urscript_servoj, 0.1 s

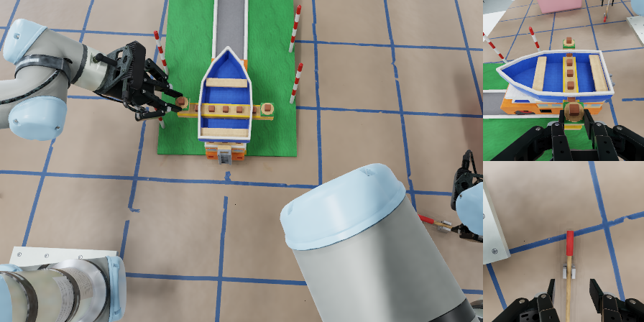R joints 24 -115 148 -125 -90 -140, 225 -546 76, 1 0 -100, 96 -28 1, 50. L joints -81 -81 -129 -59 46 101, 424 114 206, 12 -70 -71, -99 -2 -14, 31. Camera -4 -44 900, 39 1 -92, 5 -100 1
servoj([0.4209, -2.0049, 2.5890, -2.1763, -1.5660, -2.4410]) # right
rq_move(110) # right
servoj([-1.4117, -1.4194, -2.2535, -1.0371, 0.7953, 1.7656]) # left
rq_move(165) # left

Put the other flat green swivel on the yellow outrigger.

servoj([0.4173, -1.9907, 2.5923, -2.1865, -1.5706, -2.4364]) # right
rq_move(108) # right
servoj([-1.4128, -1.4283, -2.2588, -1.0212, 0.7942, 1.7646]) # left
rq_move(255) # left
